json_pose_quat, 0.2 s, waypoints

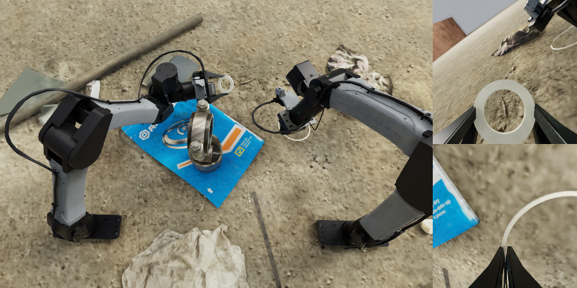R 309 -206 63, -9 21 -97, 39 -89 -23, 5. L 443 -6 114, 28 -95 -13, -85 -18 -50, 54. Camera 54 -4 717, 30 2 -95, 2 -100 -2
{"right": {"position": [0.309, -0.206, 0.063], "rotation": [0.115, -0.972, -0.205, 0.024], "gripper": 0.005}, "left": {"position": [0.443, -0.006, 0.114], "rotation": [0.243, 0.465, -0.592, 0.612], "gripper": 0.054}}

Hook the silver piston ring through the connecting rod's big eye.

{"right": {"position": [0.325, -0.186, 0.091], "rotation": [0.206, -0.929, -0.309, -0.002], "gripper": 0.000}, "left": {"position": [0.442, -0.015, 0.115], "rotation": [0.244, 0.462, -0.588, 0.618], "gripper": 0.014}}
